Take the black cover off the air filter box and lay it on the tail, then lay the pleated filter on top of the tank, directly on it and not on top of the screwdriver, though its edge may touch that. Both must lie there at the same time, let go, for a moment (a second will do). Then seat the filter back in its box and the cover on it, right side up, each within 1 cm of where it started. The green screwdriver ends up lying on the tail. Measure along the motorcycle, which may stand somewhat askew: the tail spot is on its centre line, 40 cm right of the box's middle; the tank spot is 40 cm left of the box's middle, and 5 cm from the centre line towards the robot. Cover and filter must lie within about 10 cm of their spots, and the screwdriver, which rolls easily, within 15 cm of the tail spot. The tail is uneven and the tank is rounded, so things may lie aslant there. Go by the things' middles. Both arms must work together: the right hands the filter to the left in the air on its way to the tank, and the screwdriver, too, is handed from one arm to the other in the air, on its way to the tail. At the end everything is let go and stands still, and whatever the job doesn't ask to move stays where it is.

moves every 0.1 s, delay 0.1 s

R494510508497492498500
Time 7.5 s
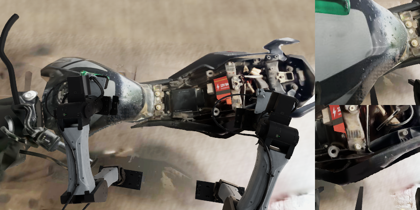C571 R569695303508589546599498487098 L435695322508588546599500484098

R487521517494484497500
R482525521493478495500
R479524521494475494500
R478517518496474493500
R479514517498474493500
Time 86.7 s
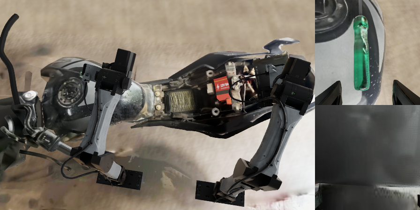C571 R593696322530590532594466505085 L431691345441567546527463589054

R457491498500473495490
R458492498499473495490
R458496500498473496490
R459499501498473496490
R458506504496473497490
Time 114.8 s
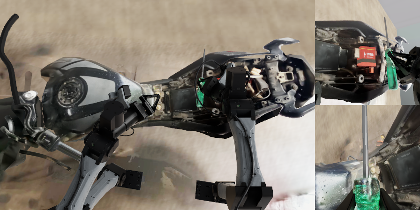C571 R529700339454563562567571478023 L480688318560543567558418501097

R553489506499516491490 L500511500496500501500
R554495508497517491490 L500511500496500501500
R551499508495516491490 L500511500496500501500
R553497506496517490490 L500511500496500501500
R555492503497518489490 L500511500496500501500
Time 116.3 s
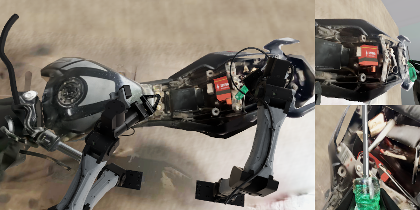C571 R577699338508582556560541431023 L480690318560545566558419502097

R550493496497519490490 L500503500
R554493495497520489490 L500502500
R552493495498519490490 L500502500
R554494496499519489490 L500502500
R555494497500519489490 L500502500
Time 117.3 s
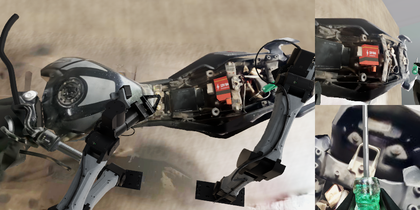C571 R609700340543580543539526412023 L480690318560546566558419503097

R544499497502512490490
R547502498503512489490
R546507496501511491490
R535523491495510496490
R525532491492508500490
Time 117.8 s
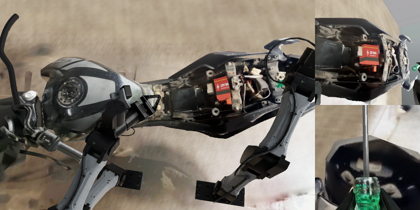C571 R623700342555573542532527409023 L480690318560546566559419503097

R518525492494506500490
R515522492494505500490
R513519492494505501490
R513518492495505501490
R513518492495505501490
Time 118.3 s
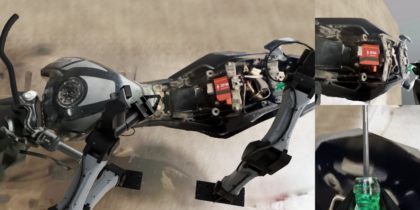C571 R625709342553577535530522407023 L480691318560546566558419503097

R513513492496505500490
R512512491496505500490
R512513491496505501490
R512515492495505501490
R512511493496504500490
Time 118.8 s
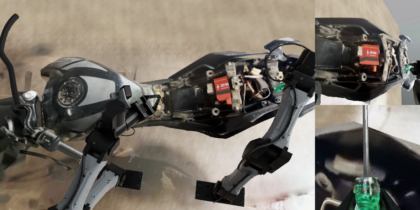C571 R625712341552579533530519407023 L480691318560546566558419503097

R510506493498504500490
R509506493498504500490
R509506493498504500490
R509506493498504500490
R509506493498504500490
R509506493498504500490
R509506494498504500490
R507504496499503499490
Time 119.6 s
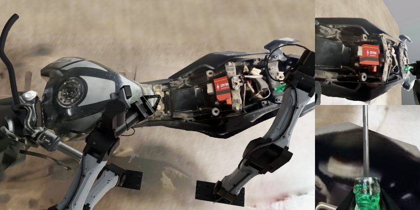C571 R626713341552580531529518406023 L480691318560546566558419503097

R506503497
R506504497
R506504496
R506504496
R506504496
R506504496
R506504496
R506504496
R506504496
R506504497
R506504496499502499506
R505504497
R505504496
R505504496
R505504497
R505504496498502500515
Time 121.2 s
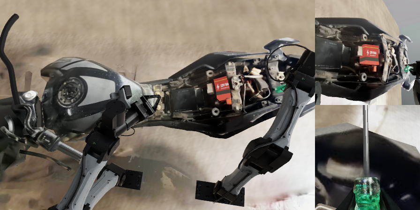C571 R627713341552580531528518406023 L480691318560546566558419503097

R505504496498502500515
R503503498499501500509
R498500501
R496498502
R496498502
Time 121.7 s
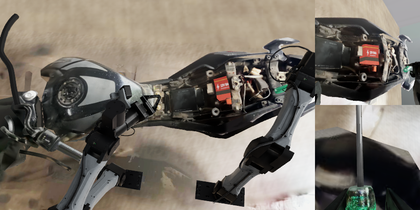C571 R629715339553580528526516405038 L480691318560546566558419503097

R496498502
R496498502
R493484499503500498500
R491469495506500495500
R487456495509500494500
R482443496511499493500
R481433496512498492519
R479429496512498493519
R480438501510497494529
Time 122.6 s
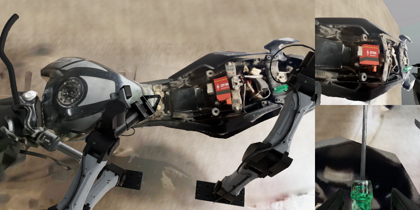C571 R628706336558576530524519405053 L480691318560546566558419503098

R481447503508497496521
R483457504506497497530
R485465508505497498521
R488477508504497498509
R489483505504497499500
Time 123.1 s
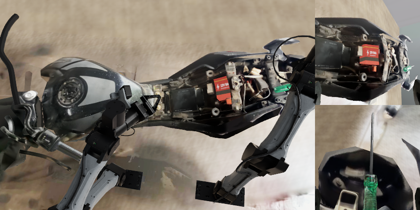C571 R625691335560572534525523406098 L480691318560546566558419503098

R489484503504497499500
R489484503504497499500
R489484503504497499500
R489484504504497499500
R490486504504497499500
R492490503503497499500
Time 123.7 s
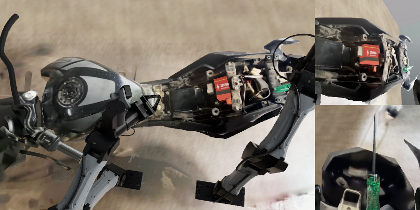C571 R624689335560571535526524406098 L480691318560546566558419503098

R494492501502498499500
R494492501502498500500
R494492501502498500500
R494492502502498499500
R494493502502498499500
R494493502502498500500
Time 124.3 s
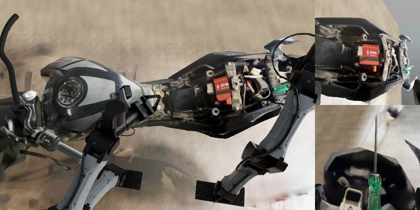C571 R624688336560571536526525407098 L480691318560546566558419503098

R494493501
R494493501502498500500
R494493501502498500500
R494493501
R494493501502498500500
R494493501502498500500
R494493501502498500500
R494493501502498500500
R494493501
R495493501
R495493501
R496493500
R496494500
R497494500
R497494500
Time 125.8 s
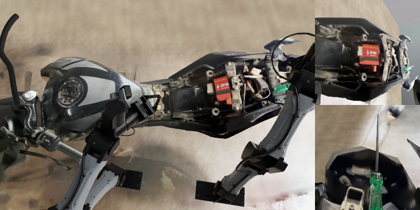C571 R623688336560571536527525407098 L480691318560546566558419503098

done
